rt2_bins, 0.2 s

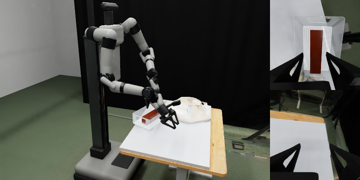R 592 -282 137, 74 -14 -65, 0 -98 21, 89. L 376 -50 102, -6 -34 -94, -97 23 -2, 69. Base. Camera 774 -1327 726, -36 87 -34, 92 38 0

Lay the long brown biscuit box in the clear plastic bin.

0 128 128 128 128 128 128 3 128 128 157 128 128 128 56 128 128 128
